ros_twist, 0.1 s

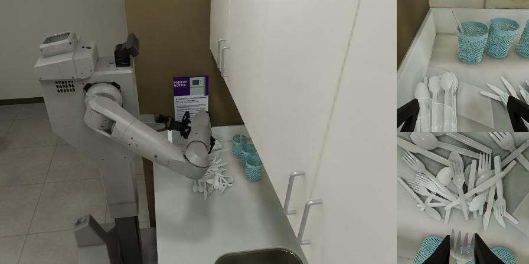R 481 12 184, 10 -4 -99, -25 97 -7, 23. L 449 233 171, 93 -2 -37, -2 -100 1, 89. Camera 201 -1470 1340, 13 82 -56, 99 -15 0

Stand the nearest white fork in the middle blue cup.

right_twist: {linear: {x: 0.156, y: 0.078, z: 0.072}, angular: {x: 0.42, y: -0.67, z: -0.87}}
right_gripper: {position: 0.017}
left_twist: {linear: {x: 0.000, y: 0.000, z: 0.000}, angular: {x: 0.00, y: 0.00, z: 0.00}}
left_gripper: {position: 0.089}
